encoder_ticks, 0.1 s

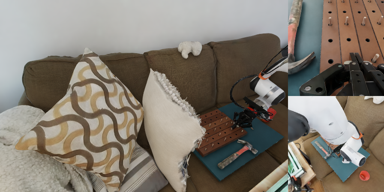R joints -41 73 5 -92 41 118 16, 434 -128 90, 0 82 -57, 100 0 0, 4. Camera 1 733 880, 70 -37 -60, -43 -90 5
1582,2877,2108,1002,2513,3394,2234,4

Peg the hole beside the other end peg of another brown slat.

1581,2877,2107,1004,2512,3392,2234,19
